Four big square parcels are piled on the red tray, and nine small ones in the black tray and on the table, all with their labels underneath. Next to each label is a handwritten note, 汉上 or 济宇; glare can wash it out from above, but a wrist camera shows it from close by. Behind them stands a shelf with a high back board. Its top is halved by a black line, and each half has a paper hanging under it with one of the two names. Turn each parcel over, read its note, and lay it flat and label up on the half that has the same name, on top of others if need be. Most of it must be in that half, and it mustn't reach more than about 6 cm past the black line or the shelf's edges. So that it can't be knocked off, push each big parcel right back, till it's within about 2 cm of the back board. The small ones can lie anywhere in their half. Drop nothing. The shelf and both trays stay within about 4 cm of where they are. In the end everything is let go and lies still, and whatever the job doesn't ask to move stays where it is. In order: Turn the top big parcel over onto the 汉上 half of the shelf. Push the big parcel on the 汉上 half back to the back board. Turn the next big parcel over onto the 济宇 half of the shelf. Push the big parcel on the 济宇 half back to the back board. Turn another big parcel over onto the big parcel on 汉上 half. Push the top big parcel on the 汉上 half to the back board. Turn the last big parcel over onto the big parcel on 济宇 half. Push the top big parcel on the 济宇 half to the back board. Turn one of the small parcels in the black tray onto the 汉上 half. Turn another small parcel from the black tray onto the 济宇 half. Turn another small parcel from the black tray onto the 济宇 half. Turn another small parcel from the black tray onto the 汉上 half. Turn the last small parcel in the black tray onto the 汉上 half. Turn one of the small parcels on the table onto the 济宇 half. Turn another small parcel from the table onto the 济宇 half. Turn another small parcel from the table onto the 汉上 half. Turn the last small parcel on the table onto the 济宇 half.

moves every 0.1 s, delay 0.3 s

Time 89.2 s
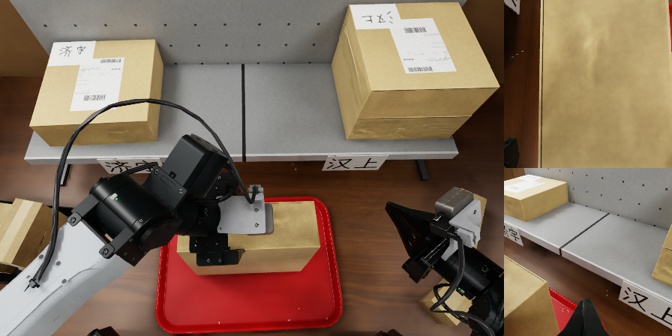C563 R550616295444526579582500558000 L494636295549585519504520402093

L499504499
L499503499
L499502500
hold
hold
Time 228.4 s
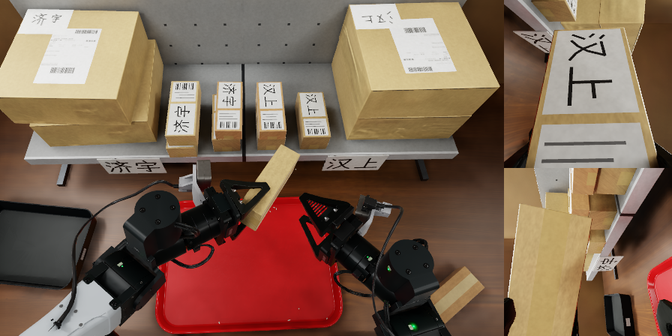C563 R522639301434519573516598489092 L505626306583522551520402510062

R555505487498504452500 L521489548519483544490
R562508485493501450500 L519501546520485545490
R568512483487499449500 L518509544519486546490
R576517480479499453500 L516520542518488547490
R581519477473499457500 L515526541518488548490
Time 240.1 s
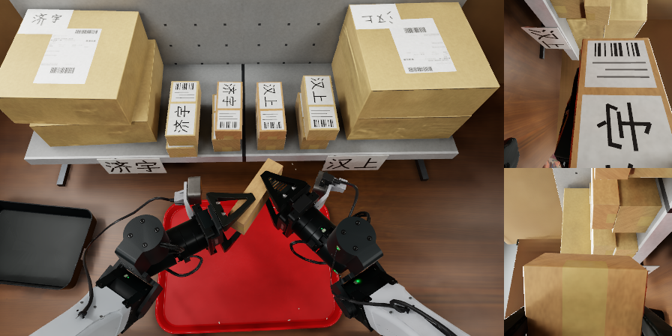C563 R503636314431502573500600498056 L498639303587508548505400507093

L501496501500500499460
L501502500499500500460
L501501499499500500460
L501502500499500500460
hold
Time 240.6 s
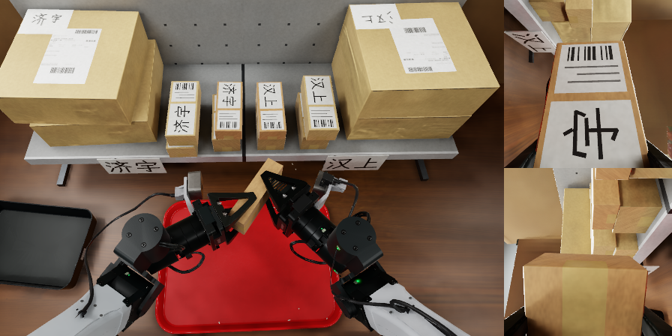C563 R503636314431502573500600498056 L499635304587503549502400503057

hold
hold
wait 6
R500500500500500500537
R500500500500500500537
R500501500500500500530
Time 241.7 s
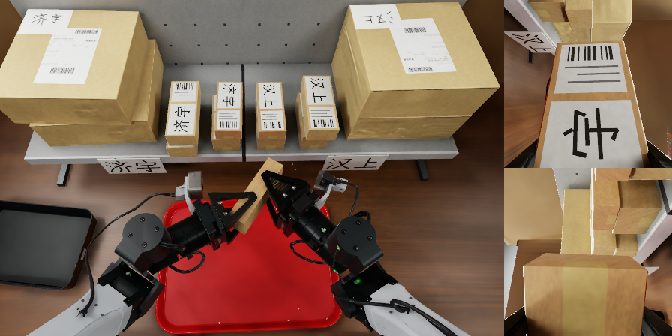C563 R504636315432502573500600498056 L500635304587503549502400503056

R500505501 L498497499
R500505501 L499497499
R499506500 L499497499
R499505500 L499496499
R505505495 L499496499
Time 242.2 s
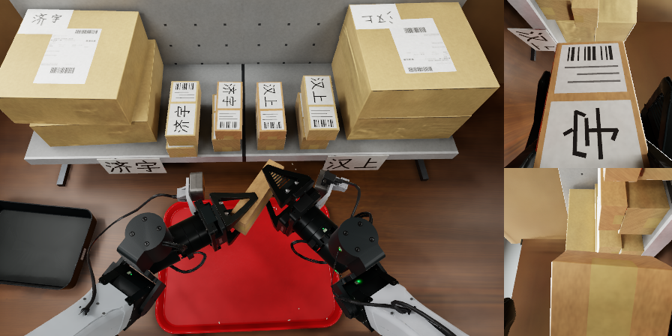C563 R504634314432500573499600500092 L500636304587505549502400506056

R510505490 L499497499
R525503475500501498500 L498497501
R540507464501502496500 L497497503502498502490
R552509468508507485500 L488484514507492509490
R554508479516511475500 L480469525512485515490
R555508490521515464500 L471450540521480522490
R556509496523516456500 L464443549526476528490
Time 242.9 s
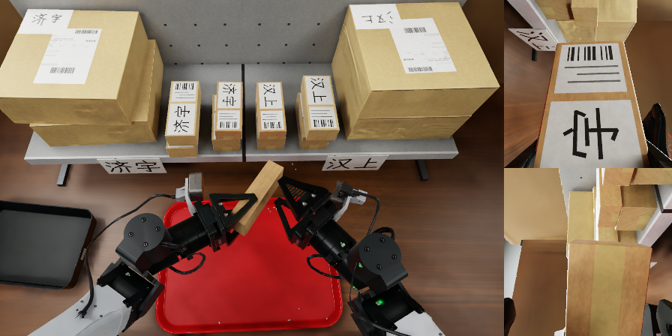C563 R512633307434502575502600499092 L499637304587508549505400507056

R557509500521517451500 L460451553526476534490
R557502501521517448500 L457459553525477539490
R557493501519516445500 L456470554522479543490
R557490500516516443500 L456481554518480545490
R559492500511515442500 L455491553514482547490
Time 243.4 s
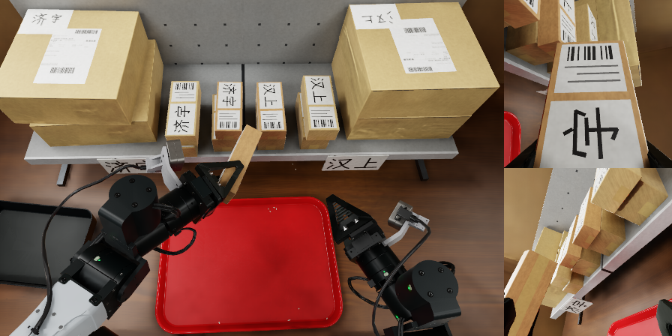C563 R538636303457512590547588510092 L490623317569524568538408494056

R559493500506514441500 L454496552511484549490
R554495500501511445500 L454502551507486550490
R547498500497509450500 L454507550505488551490
R530501500497504465500 L457513546502490548490
R515502500497501477500 L459519543500491545490
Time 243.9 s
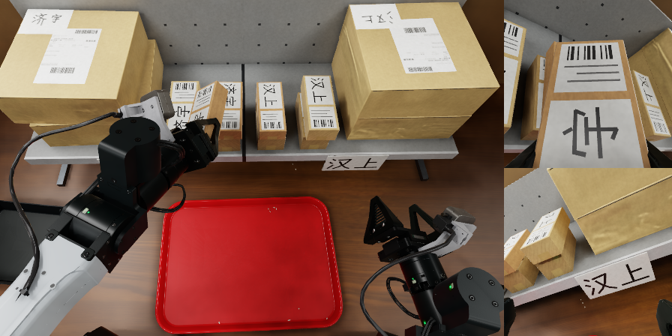C563 R564634303494518598592538499092 L477618335535541584583444492056

R505501500498499488500 L468521535499493532490
R502500500499499493500 L476521529500495521490
R502500500499500496500 L484511521501496511490
L488506514501497506490
L491503509501497503490
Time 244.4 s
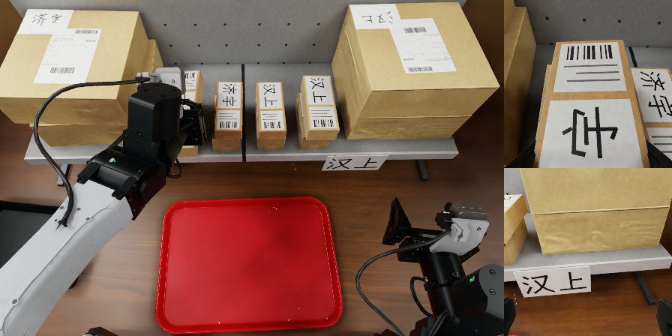C563 R574634303507521598600503492092 L466627351504550586600493499056

L492501508502497502490
L492502507501497501490
L492503507500497501490
L492504506500497501490
L493504506500497501490
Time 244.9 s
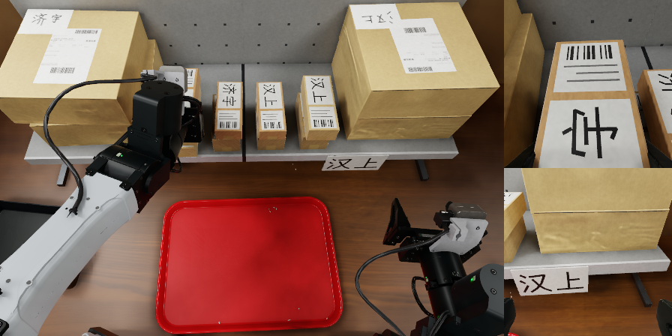C563 R574633303507521597600500493092 L464628354501549587600500499056

L494503505500497501490
L496502503
L498499502
L499497502
L500497501
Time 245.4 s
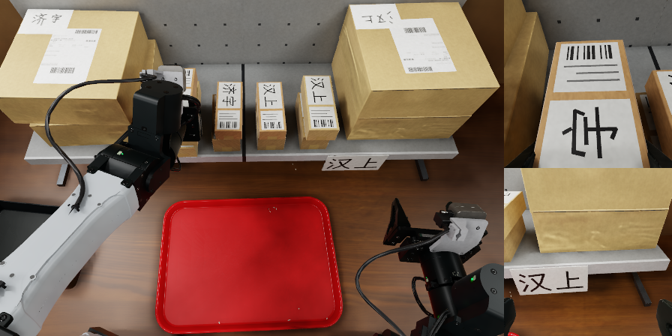C563 R574634303507522597600500492092 L463630355499550587600501501056

L500497501
L501497501
L501497501
L501498501
hold
hold
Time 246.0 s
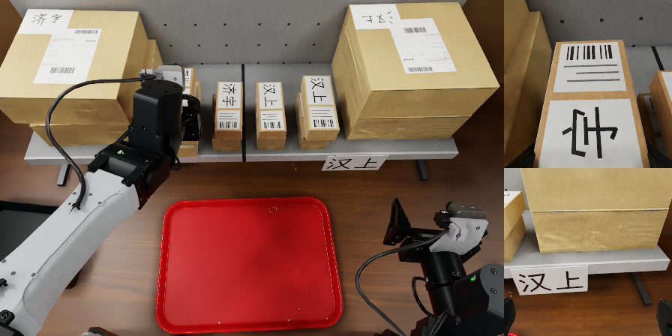C563 R574634303507522597600500492092 L462630355498549587600502502056

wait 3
L500504500
L500507500
L500516499
L499526497
L498531495496500501490
L498531493494500501490
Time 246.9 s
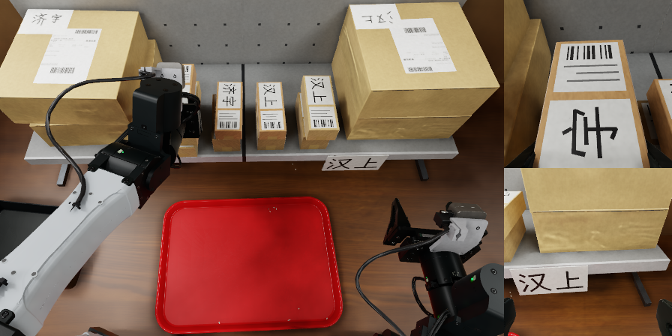C563 R574634303507522597600500492092 L462628357498547588600500502056

L498523494495500501490
L498518494496500501490
L498517494496500501490
L498518494496500501490
L498513487496500501519
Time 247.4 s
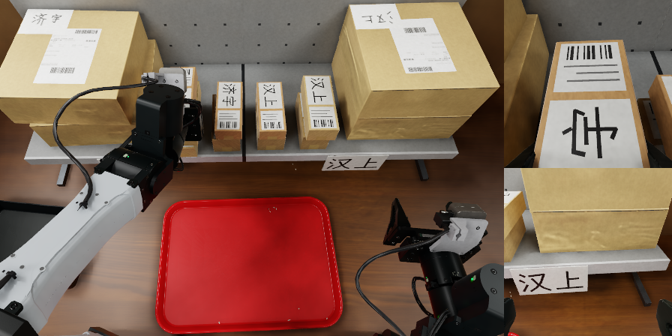C563 R574634303507522597600500492092 L463631357498546589600500502056

L499509481496500501519
L500494468497500500516
L501479456
L492471448502502497500
L484472445504504496500
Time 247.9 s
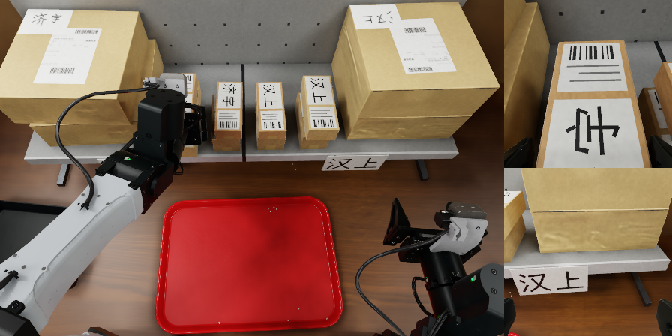C563 R574634303507522597600500492092 L462634355497549587600502502074

L465484440505506495520
L453494438506509494520
L446507436508508496510
L453515437509509499500
L459528440510506503500
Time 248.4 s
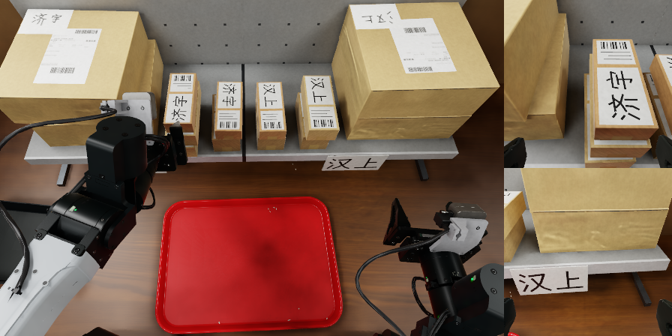C563 R574634303507522597600500492092 L451622335498543590600497504088

L462534444511503506500
L476534456509503507500
L488527469507505507500
L504520486503509504500
L511513495501510502500
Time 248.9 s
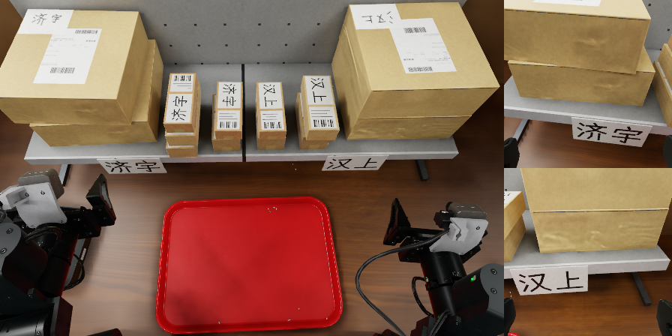C563 R574634303507522597600500492092 L421627309486526596599496515093

L515508500500510501500
L512507500500507501500
L509508500499506501500
L508508500499505500500
L507506500499504500500
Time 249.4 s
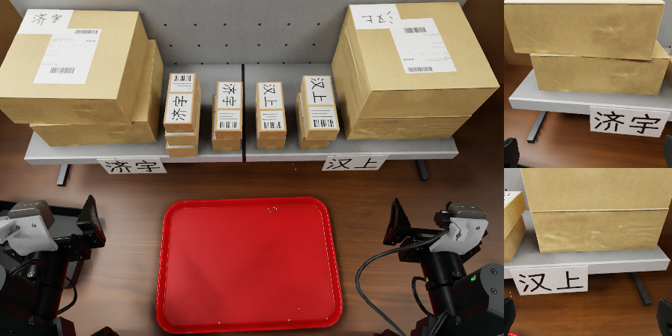C563 R574634303507522597600500492092 L417631303486520597599500514093

L504504500
L502503500
L501502500
hold
hold
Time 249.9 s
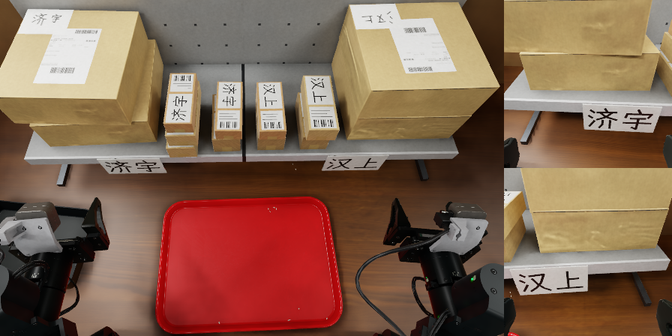C563 R574634303507522597600500492092 L419632303490521597600501510093

hold
hold
hold
hold
hold
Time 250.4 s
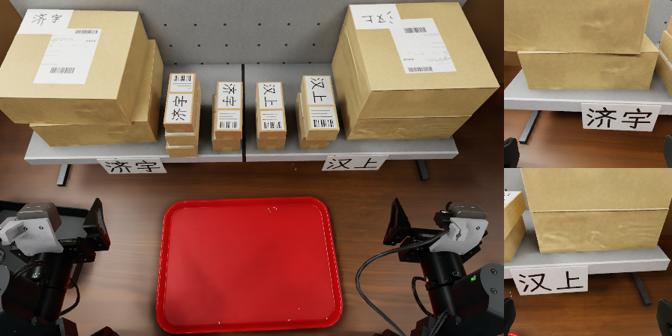C563 R574634303507522597600500492092 L420633303491521597600501509093

hold
hold
hold
hold
hold
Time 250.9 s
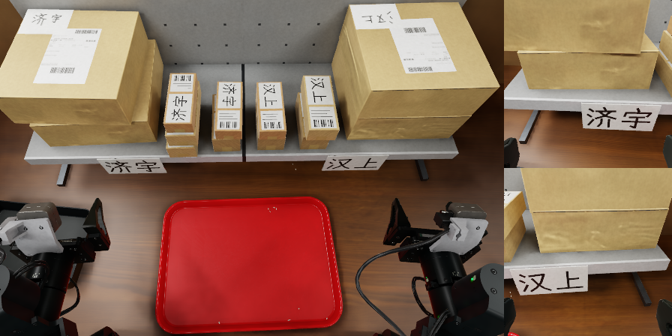C563 R574634303507522597600500492092 L420633303491521597600501509093

hold
hold
hold
hold
hold
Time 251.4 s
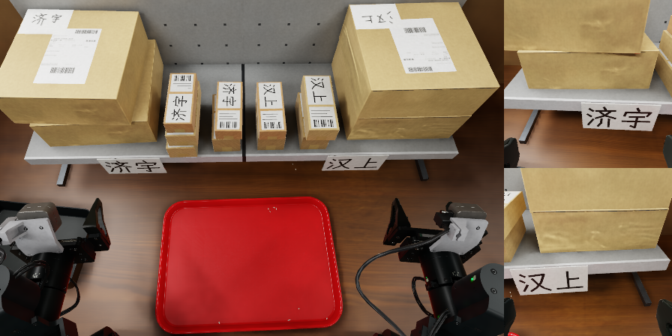C563 R574634303507522597600500492092 L420633303491521597600500509093

done
